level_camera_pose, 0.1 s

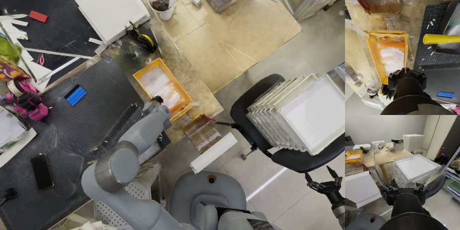R 643 1073 -76, -13 59 80, 99 1 15, 102. L -100 1130 252, -13 89 43, -78 18 -60, 5. Camera 1200, 0 99 15, 100 0 0
R661768231487559580599501515102 L475783313487589543422518440005

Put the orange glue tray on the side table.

L475782313487589544422519440001
